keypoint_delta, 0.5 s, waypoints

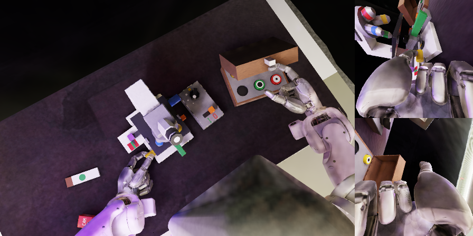R 266 781 265, -96 12 26, -29 -39 -87, 78, tips -66 -49 200, -64 -138 200, -28 -76 100, -9 -79 93, 9 -87 83. L -88 899 63, 68 19 71, -39 91 14, 20, tips -47 82 195, -47 111 195, -23 75 103, -3 77 97, 16 85 87. Camera 952, 0 98 20, 100 0 0

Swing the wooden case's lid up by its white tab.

R491490525500490507499495495t500500500i500501500 L500500500506487498494513502
